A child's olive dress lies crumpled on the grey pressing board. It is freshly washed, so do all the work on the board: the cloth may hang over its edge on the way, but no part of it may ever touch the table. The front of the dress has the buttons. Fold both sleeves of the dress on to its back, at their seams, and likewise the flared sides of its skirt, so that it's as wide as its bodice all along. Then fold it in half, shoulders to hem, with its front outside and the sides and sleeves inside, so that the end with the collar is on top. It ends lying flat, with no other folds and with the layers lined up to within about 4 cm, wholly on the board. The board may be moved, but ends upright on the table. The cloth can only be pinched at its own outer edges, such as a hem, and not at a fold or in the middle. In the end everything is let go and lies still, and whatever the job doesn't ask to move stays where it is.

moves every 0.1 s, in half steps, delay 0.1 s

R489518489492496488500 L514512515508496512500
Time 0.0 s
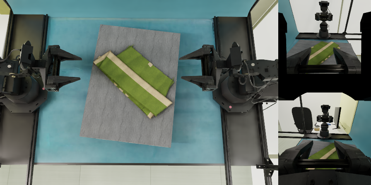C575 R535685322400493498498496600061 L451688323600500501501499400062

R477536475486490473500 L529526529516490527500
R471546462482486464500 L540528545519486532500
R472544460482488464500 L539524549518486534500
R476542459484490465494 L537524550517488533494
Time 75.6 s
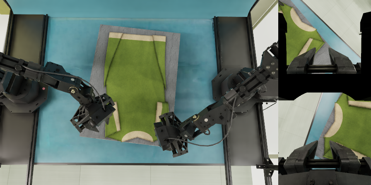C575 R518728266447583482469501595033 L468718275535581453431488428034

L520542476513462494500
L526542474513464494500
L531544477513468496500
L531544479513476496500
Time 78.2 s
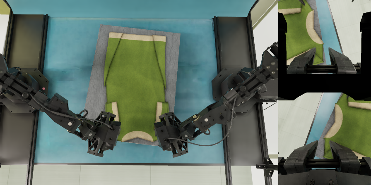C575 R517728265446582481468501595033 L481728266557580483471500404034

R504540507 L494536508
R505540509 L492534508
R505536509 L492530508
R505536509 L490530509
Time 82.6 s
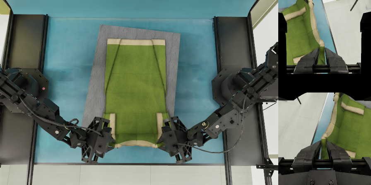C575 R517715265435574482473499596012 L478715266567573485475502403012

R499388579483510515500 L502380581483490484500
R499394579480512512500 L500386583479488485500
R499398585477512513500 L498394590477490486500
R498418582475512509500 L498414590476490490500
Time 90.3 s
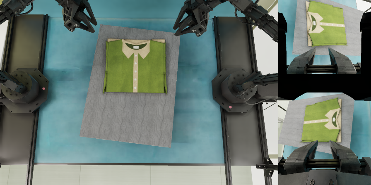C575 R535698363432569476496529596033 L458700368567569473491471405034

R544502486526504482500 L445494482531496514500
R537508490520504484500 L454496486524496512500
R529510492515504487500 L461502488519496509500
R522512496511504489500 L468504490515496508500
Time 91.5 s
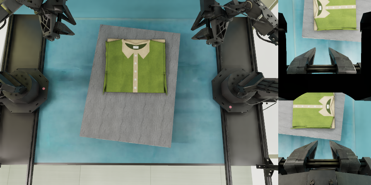C575 R549694358441581501500498600033 L441695363559581499495502400034

R497520505495504495500 L501514498
R497520505495504495500 L502514499
R495520505495504495500 L501512498
R495518505495502495500 L501512498
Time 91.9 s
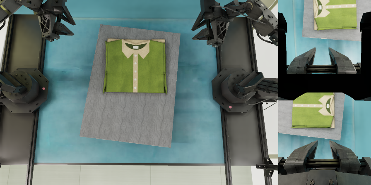C575 R549695358442581502501499600033 L441695363558581499496502400034

R495514504495502497500 L502510499
R497510503 L502508499
R498506501 L501504502
hold
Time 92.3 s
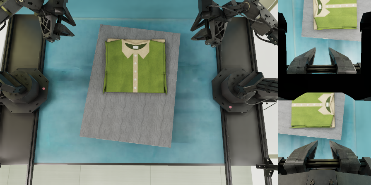C575 R549696359443582500501500600033 L441696363558581499496502400034

hold
hold
hold
hold
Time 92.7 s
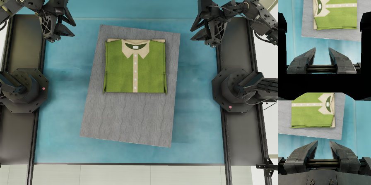C575 R549697359443582500501501600033 L441696363558582499496502400034

hold
hold
hold
hold
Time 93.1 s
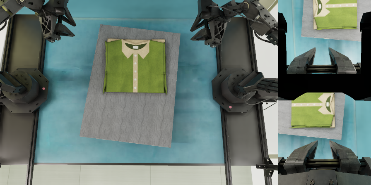C575 R549697359443582500501501600033 L441696363558582499496502400034

hold
hold
hold
hold
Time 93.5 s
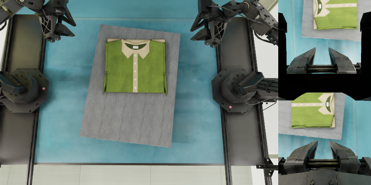C575 R549697359443582500501501600033 L441696363558582499496502400034

hold
hold
hold
hold
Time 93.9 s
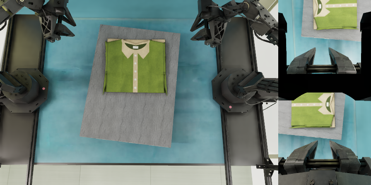C575 R549697359443582500501501600033 L441696363558582499496502400034

done
